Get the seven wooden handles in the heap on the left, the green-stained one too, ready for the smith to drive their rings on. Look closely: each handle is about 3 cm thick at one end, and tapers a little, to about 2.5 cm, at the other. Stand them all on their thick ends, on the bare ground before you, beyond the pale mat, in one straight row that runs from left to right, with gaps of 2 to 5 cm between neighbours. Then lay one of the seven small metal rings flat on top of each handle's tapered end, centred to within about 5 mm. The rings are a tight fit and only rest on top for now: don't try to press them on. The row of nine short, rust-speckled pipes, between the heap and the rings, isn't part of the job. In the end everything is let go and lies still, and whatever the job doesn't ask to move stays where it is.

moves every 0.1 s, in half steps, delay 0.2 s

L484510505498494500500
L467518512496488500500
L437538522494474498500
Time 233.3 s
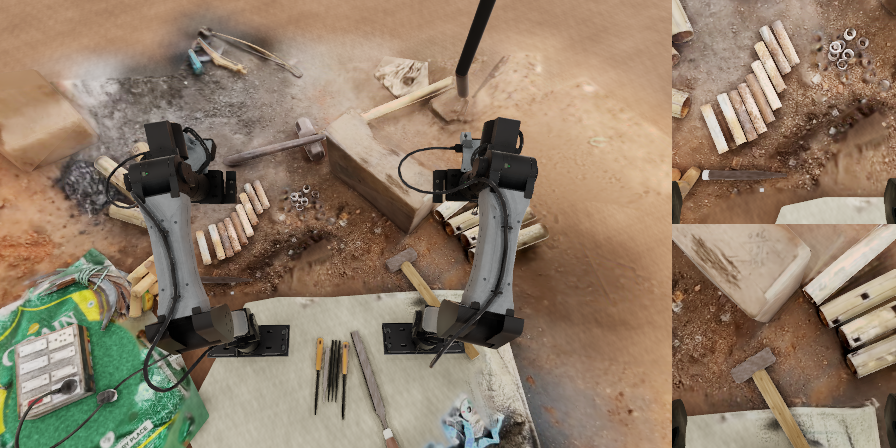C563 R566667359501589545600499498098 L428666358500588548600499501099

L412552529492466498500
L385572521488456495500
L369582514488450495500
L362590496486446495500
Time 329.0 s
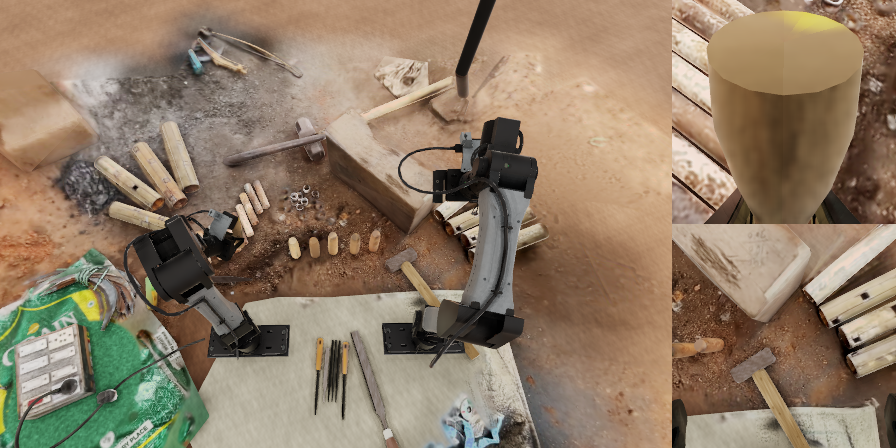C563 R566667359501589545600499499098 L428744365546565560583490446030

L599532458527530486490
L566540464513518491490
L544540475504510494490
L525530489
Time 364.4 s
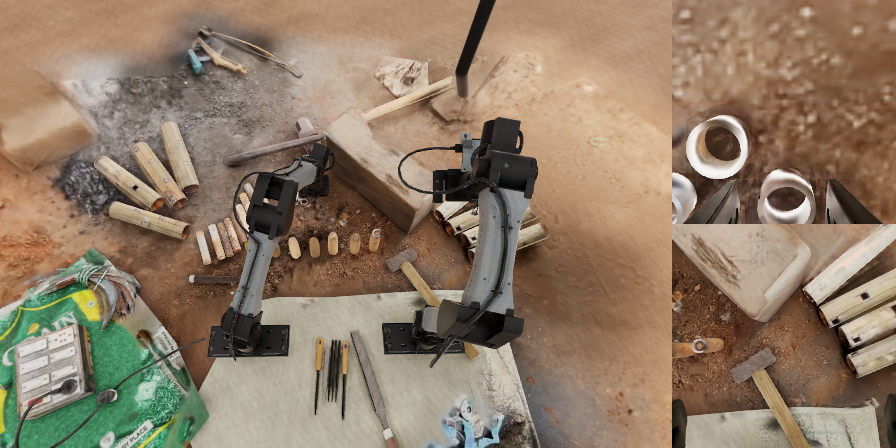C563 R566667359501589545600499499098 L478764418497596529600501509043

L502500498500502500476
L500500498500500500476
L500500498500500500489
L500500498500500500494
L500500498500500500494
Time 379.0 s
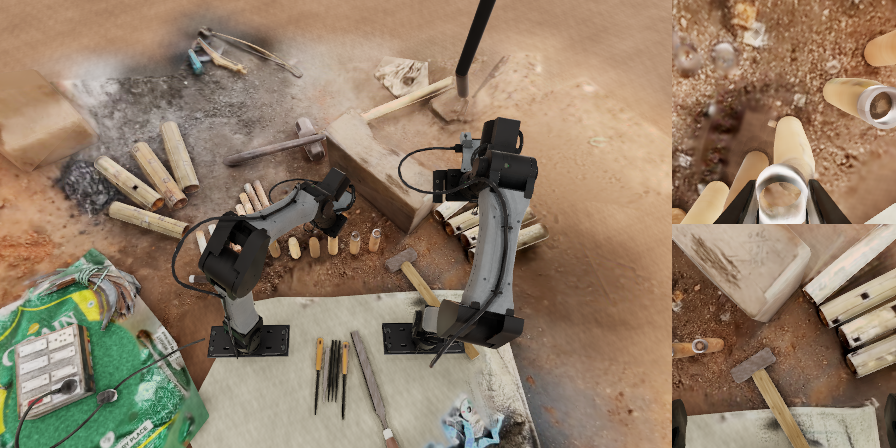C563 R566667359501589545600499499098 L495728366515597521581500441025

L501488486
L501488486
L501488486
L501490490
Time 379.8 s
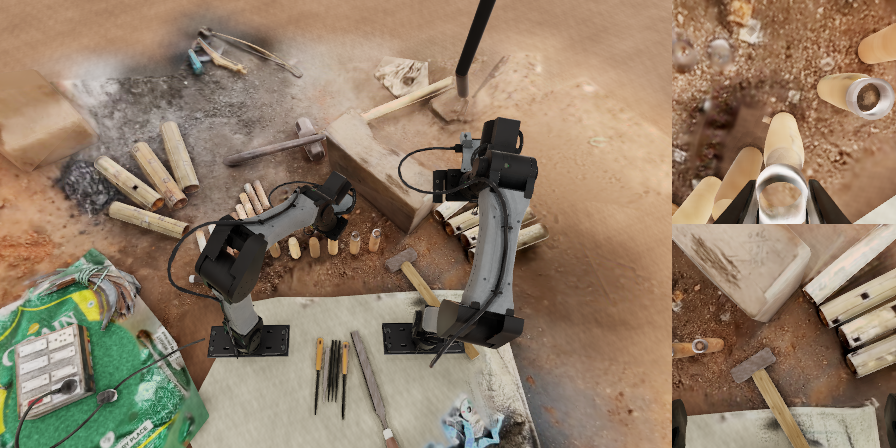C563 R566667359501589545600499499098 L495727364515596522582500442025

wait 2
L500512502
L500528504498500500500
L498532502
L496534500494500502500
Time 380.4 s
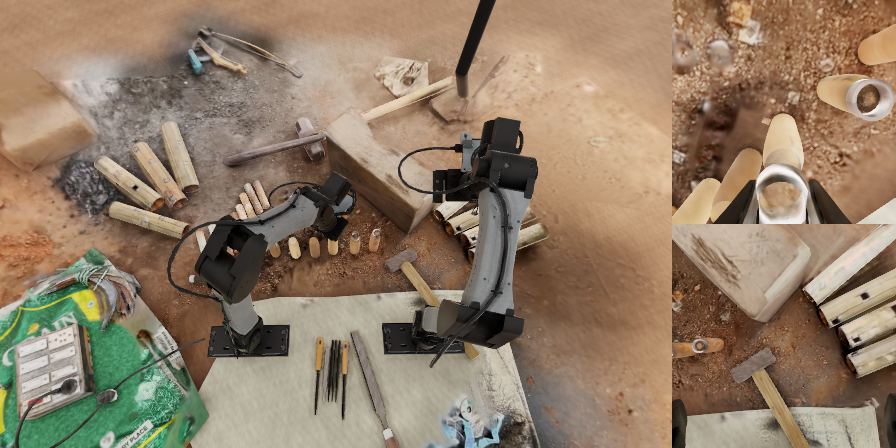C563 R566667359501589545600499499098 L495728364516596523582500442025

L494536498492500504500
L496536496492500504500
L496534496492500504500
L494532494492500504500
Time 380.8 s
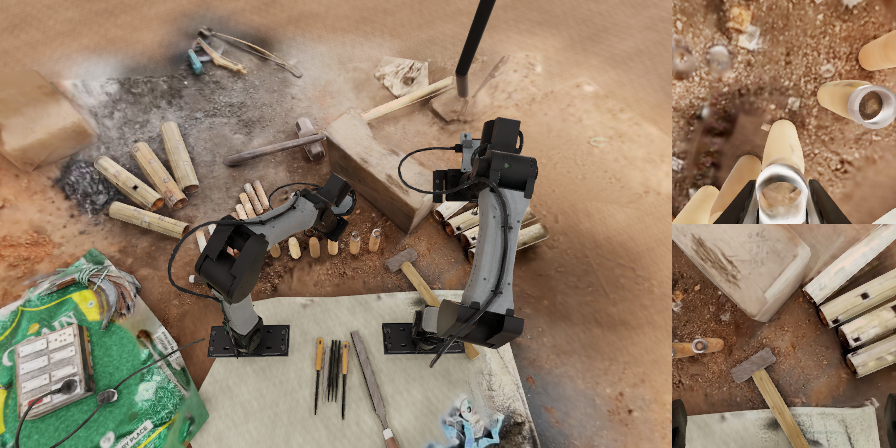C563 R566667359501589545600499499098 L495729365517595524582500442025

L496530496492500504500
L496528496492500504500
L496526496492500504500
L496528496492500504500
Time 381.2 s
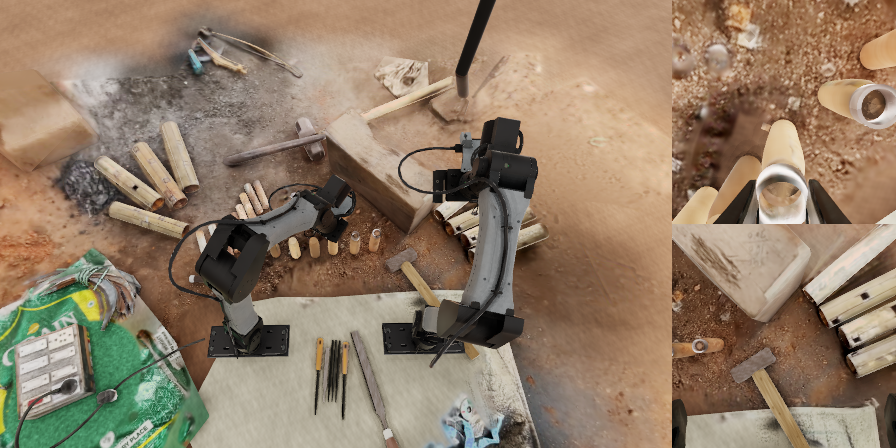C563 R566667359501589545600499499098 L495730364517596524582500442025

L498522496494500504500
L498512498
hold
hold
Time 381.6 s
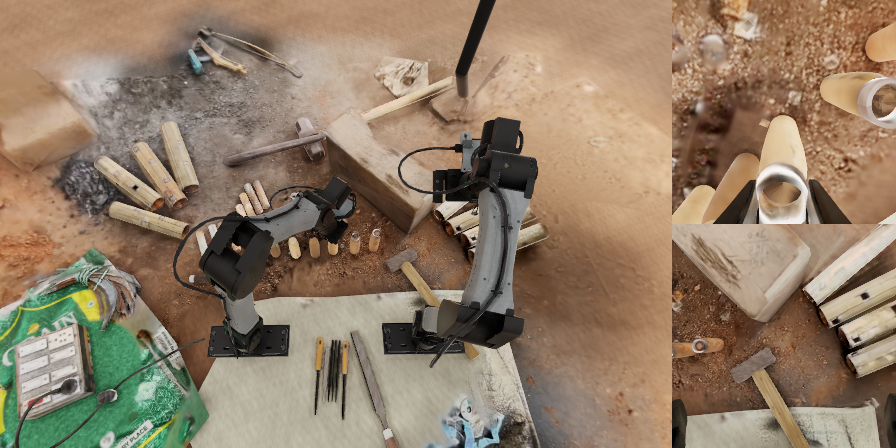C563 R566667359501589545600499499098 L495733364515597521582500442025

hold
L500500502498500500524
L500500502498500500524
L500498502500500500514
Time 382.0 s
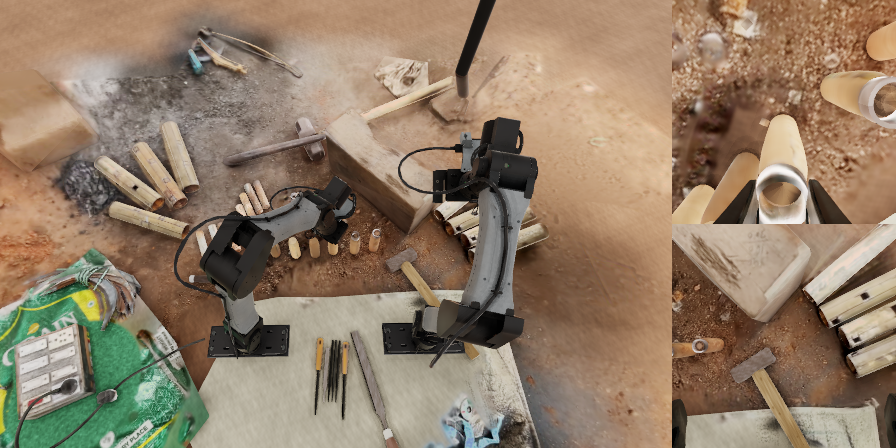C563 R566667359501589545600499499098 L495733364515597521582500442035

L500496502
L500494502
L500494502
L505476510
L511456517
L514440535502490496500
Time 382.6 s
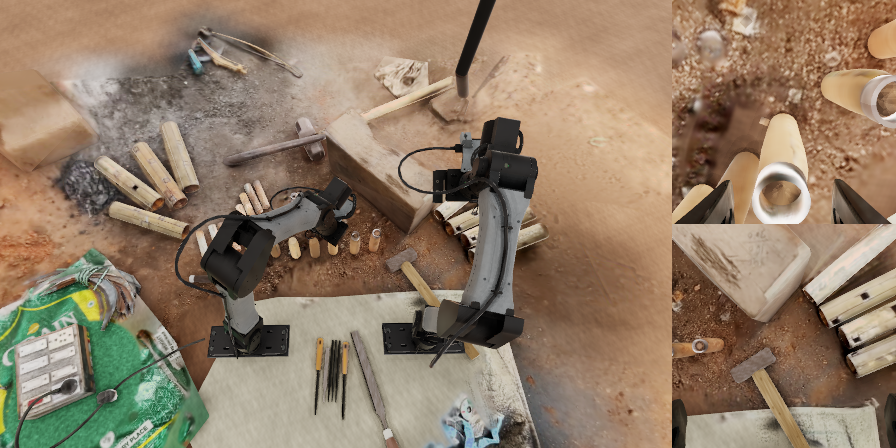C563 R566667359501589545600499499098 L494733363513597519582500442048

L509438545502480496500
L492462562500456498500
L481482577500438500500
L468508592498418502500
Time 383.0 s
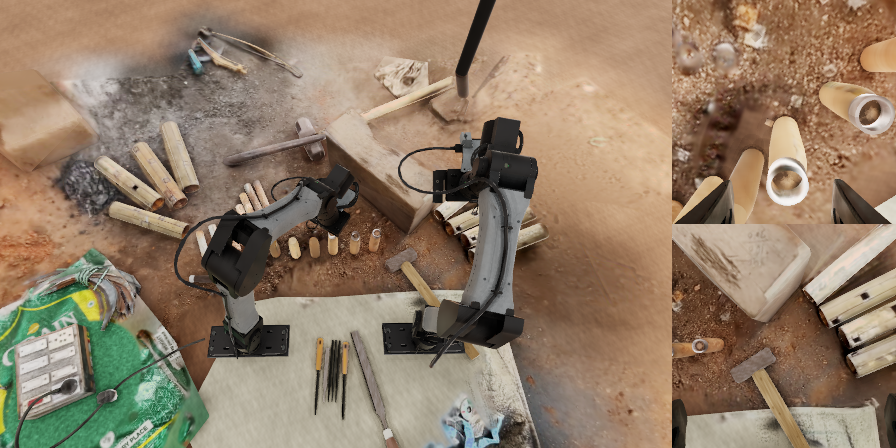C563 R566667359501589545600499499098 L496724369513597520586499448048

L458520600500408504500
L450532603502402504500
L444538601504398504500
L438548598508398506500
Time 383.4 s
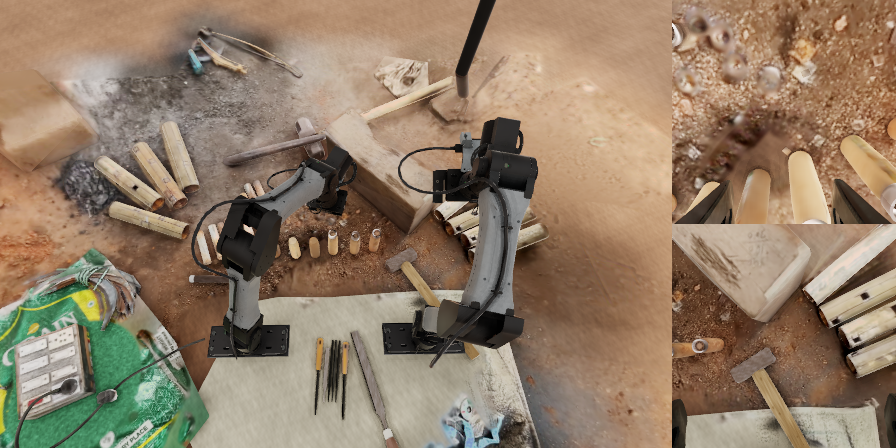C563 R566667359501589545600499499098 L491727384503598521599500488048

L434554598510398507500
L428564590512402507500
L425570586514404507500
L428574568514420507500
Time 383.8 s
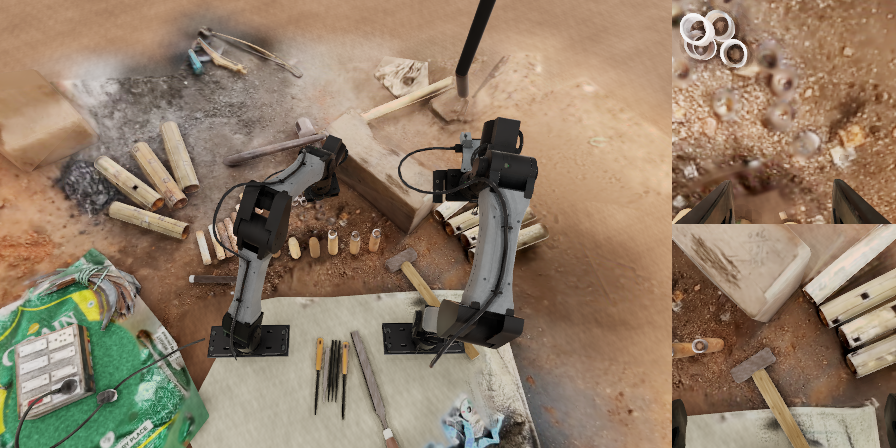C563 R566667359501589545600499499098 L482737400490597521593502537048

L435576554512436507500
L452562535510460507500
L466548526510476505500
L481524517508488504500
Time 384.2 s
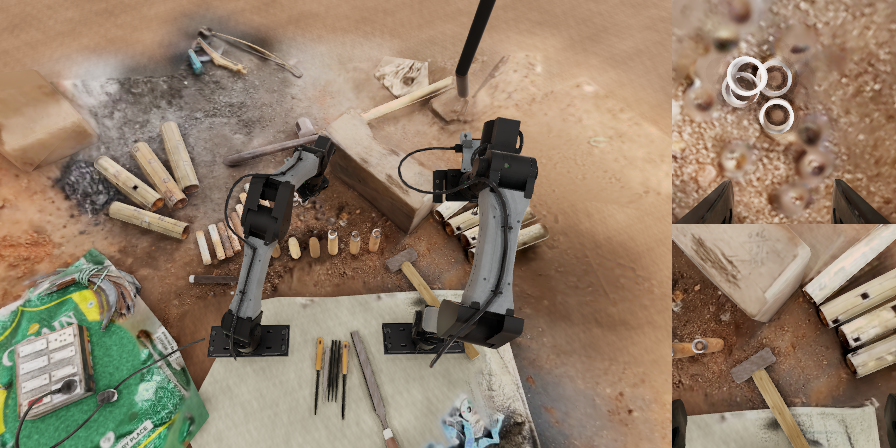C563 R566667359501589545600499499098 L471751409480596518574502567048

L486514505504494506500
L488514499500496506500
L488514499500496506500
L490514499500496506500
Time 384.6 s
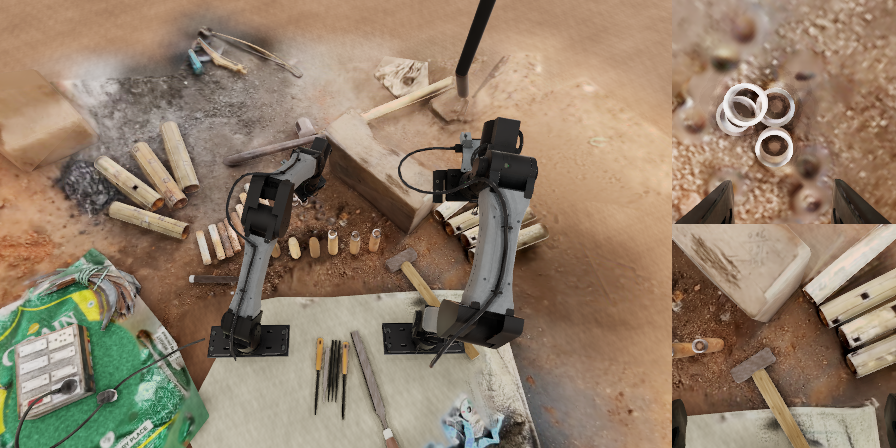C563 R566667359501589545600499499098 L470752410480596520572500569048

L490512499500496506500
L492508500
L494502502
hold
hold
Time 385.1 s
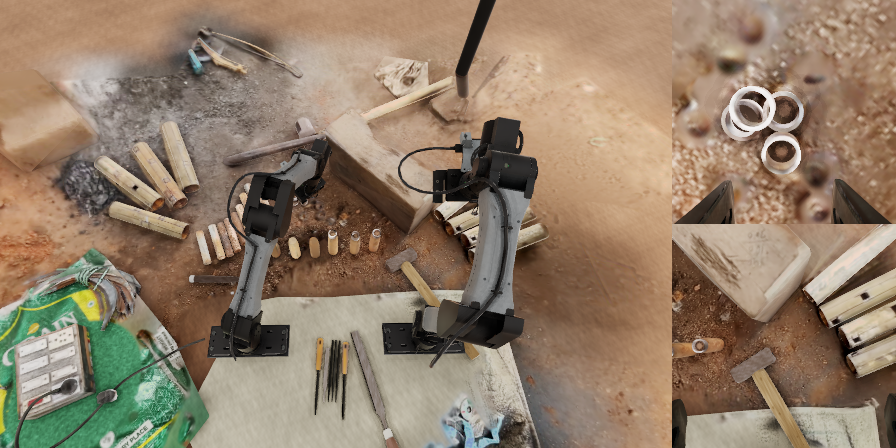C563 R566667359501589545600499499098 L469753410478595520571502570048

hold
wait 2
L504518496
L509536490500502498500
L503548490
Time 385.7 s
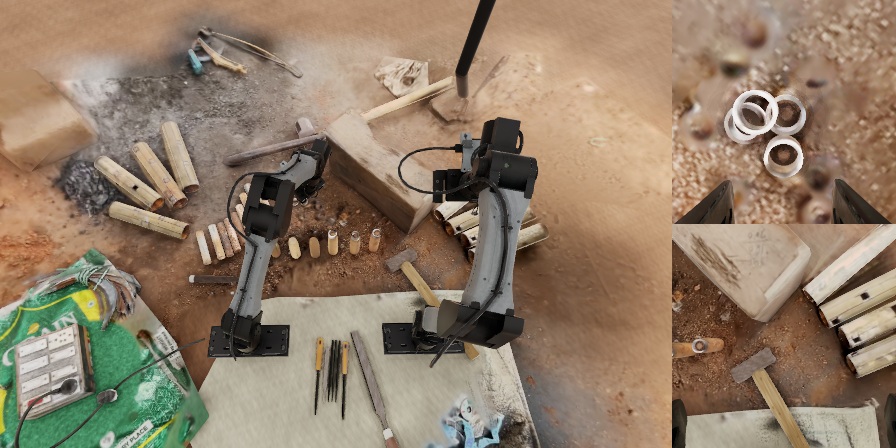C563 R566667359501589545600499499098 L469753410477595520571502570048

L495556484494502502500
L495548486494502502500
L493534486494502502500
L495526490
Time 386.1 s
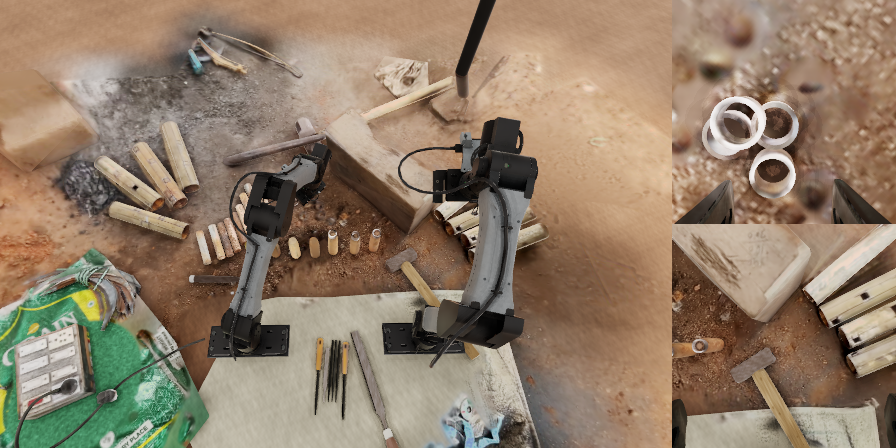C563 R566667359501589545600499499098 L469760411478595522571500571048

L496522494
L496520494
L498512496
L500504498
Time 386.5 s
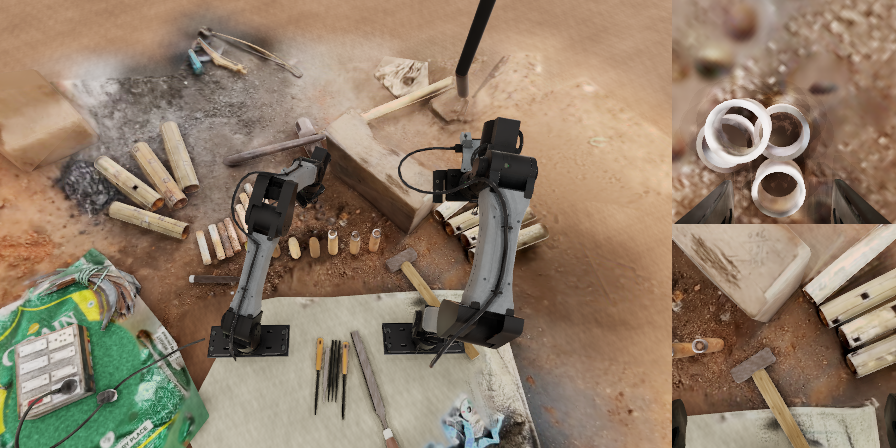C563 R566667359501589545600499499098 L468763410477595520570502571048

hold
hold
L502500500500502500470
L502502498498502500470
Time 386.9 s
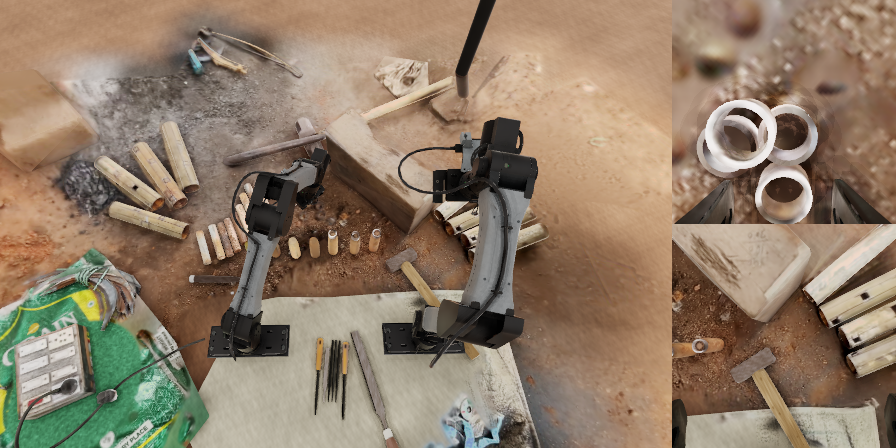C563 R566667359501589545600499499098 L468763410477595520570502571048

L502502498500502500486
L502500498500502500494
L502502498498502500494
L500502496498500500494
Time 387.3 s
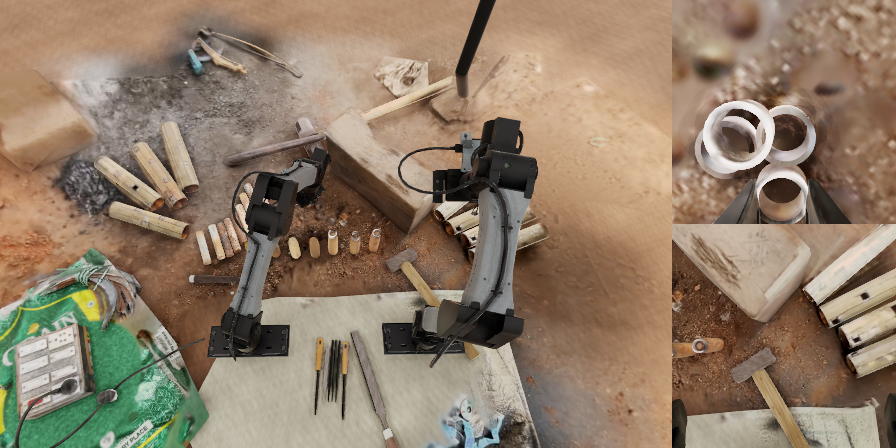C563 R566667359501589545600499499098 L468763411477595521571502571025

L502482504498500500504
L505464514
L507426518
L509398521506502496500
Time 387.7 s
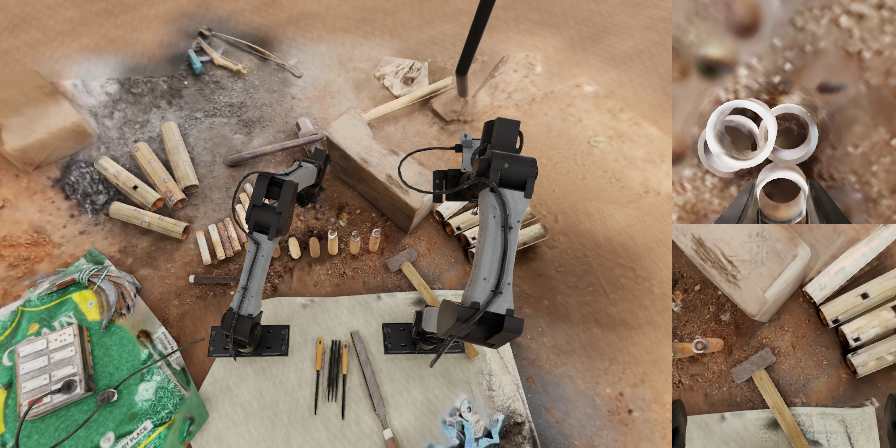C563 R566667359501589545600499499098 L468762410476596518571505570025

L515378491504522494500
L528350476507542490500
L533336448507564488500
L535348426503578488500
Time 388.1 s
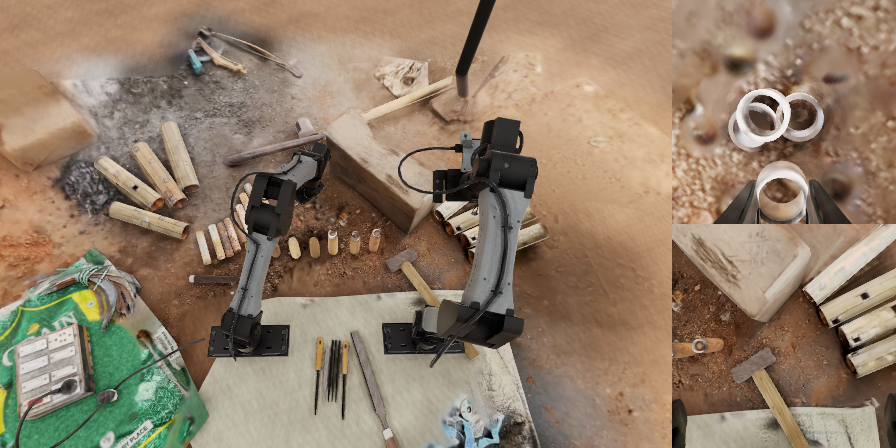C563 R566667359501589545600499499098 L468752407477596516576508565025

L534384404501590490500
L536408396501594490500
L535426386500598492500
L535432388504598492500
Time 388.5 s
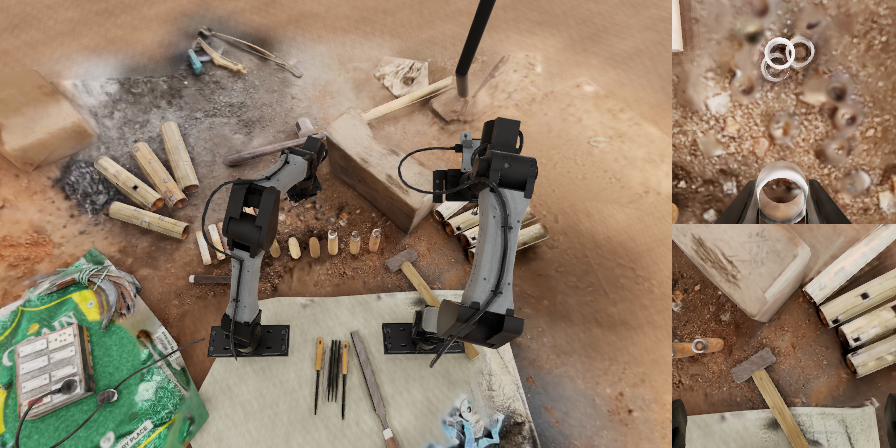C563 R566667359501589545600499499098 L469734393488597521595505531025

L537448388508596492500
L537462388508594492500
L540482398508580492500
L545496413508566492500
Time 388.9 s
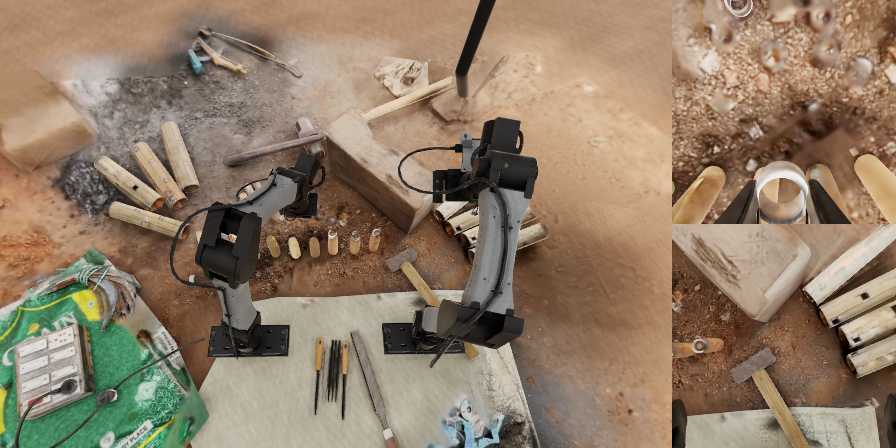C563 R566667359501589545600499499098 L472728374500597524599504486025

L546504439506544492500
L545506457504526492500
L533496480504514492500
L523486487504506492500
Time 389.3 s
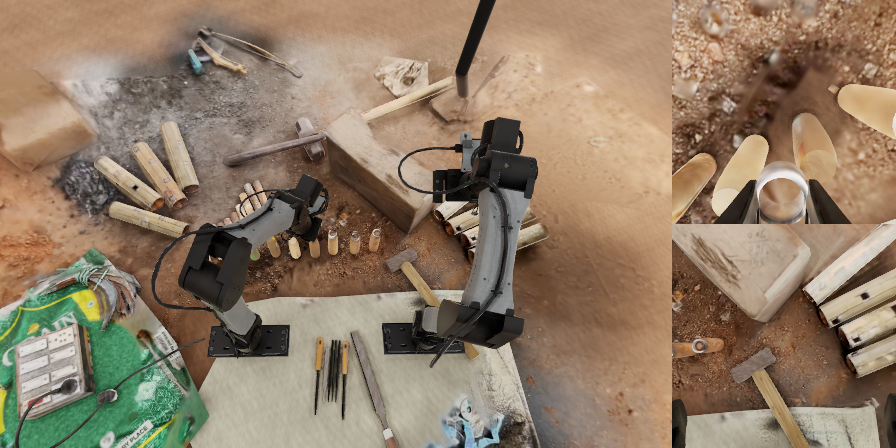C563 R566667359501589545600499499098 L477731363507597524592503460025

L514482495504504492500
L514482495504504492500
L514482495504502492500
L514482495504502492500
L512484497504502492500
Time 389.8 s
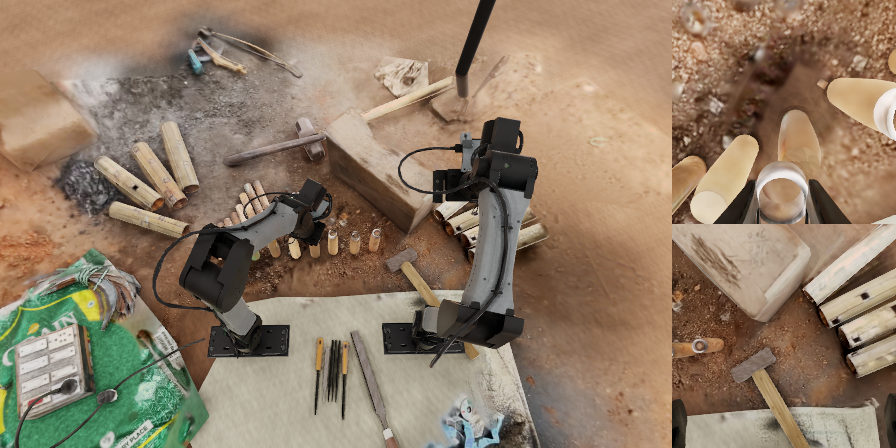C563 R566667359501589545600499499098 L478732362507597524591503458025

L508490498502500494500
L504496498
hold
hold
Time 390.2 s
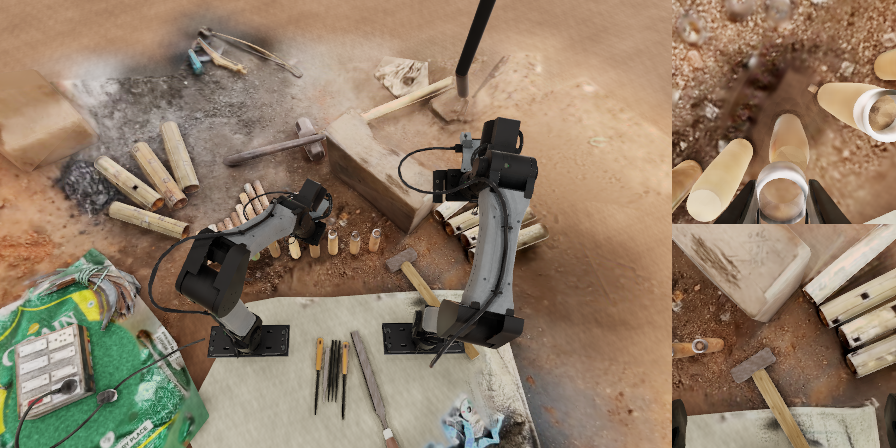C563 R566667359501589545600499499098 L479730361511596525590501457025

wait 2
L502514500
L506528500
L504532500
L500534496496500502500
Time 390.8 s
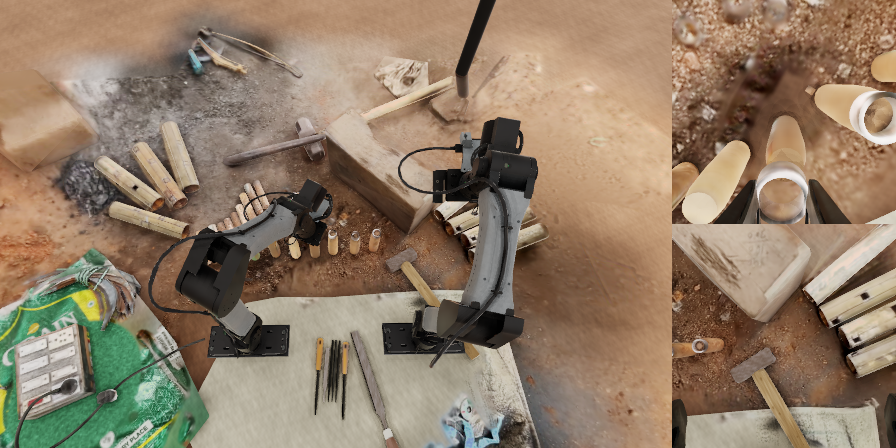C563 R566667359501589545600499499098 L480731362512596527590501457025

L496534496494500502500
L496536494492500504500
L496530496492500504500
L494526498494500504500
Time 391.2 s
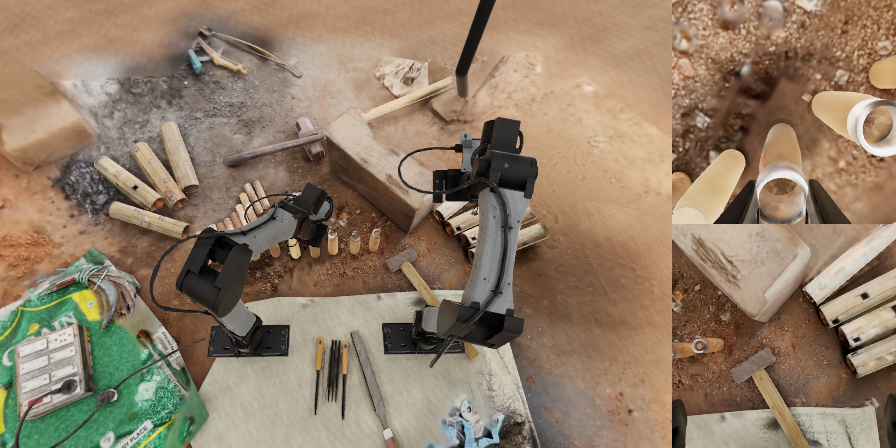C563 R566667359501589545600499499098 L481733362513595528590500457025

L494522498494500504500
L494520498494500504500
L494520498494500504500
L494520498494500504500
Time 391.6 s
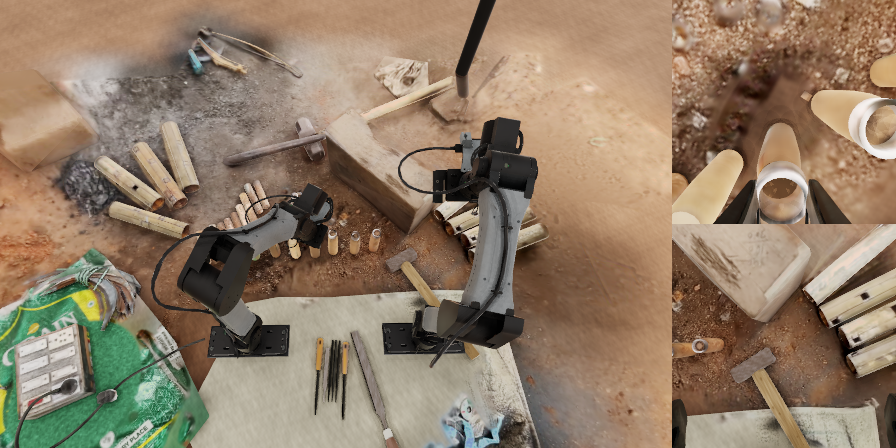C563 R566667359501589545600499499098 L481733362513595527590500457025

L496516498
L498508500
hold
hold
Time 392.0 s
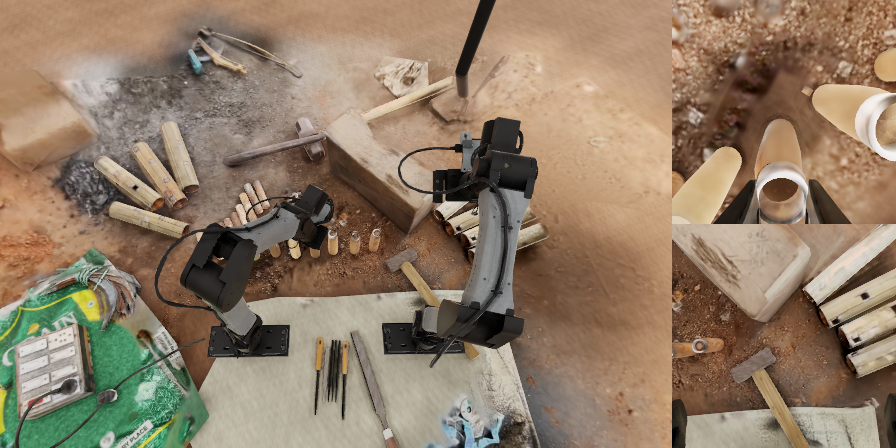C563 R566667359501589545600499499098 L481736361512596525590500457025

hold
hold
L500500502500500500525
L500498502500500500525
L500498502500500500514
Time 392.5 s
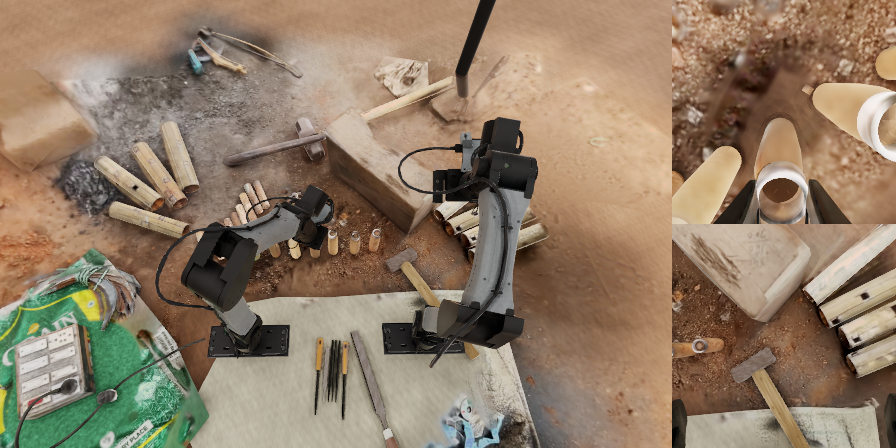C563 R566667359501589545600499499098 L481736361512596525590500457035

hold
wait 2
L505480510
L509460517
L510438537502496498500
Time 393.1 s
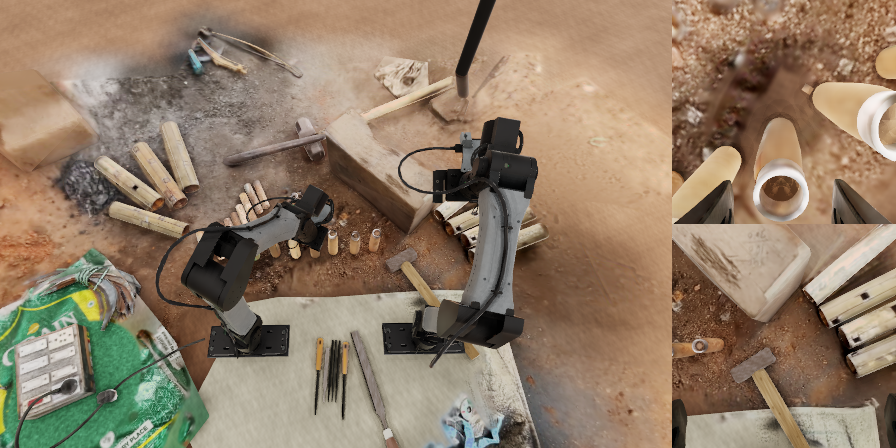C563 R566667359501589545600499499098 L480736360511597523590500457049

L507428551504494498500
L499440584502486500494
L491456610498480502494
L478486637496474502500
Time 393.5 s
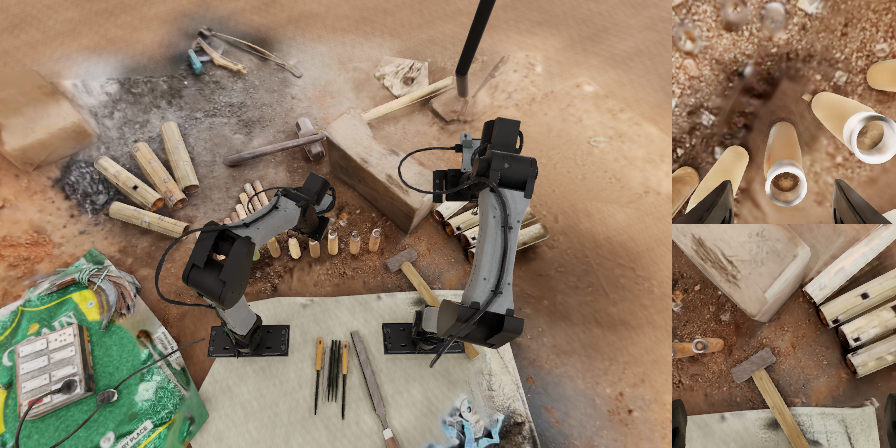C563 R566667359501589545600499499098 L481726367510597523591500459046

L467504648496470502500
L451530647494470502500
L442546639494470502500
L433564622494470502500
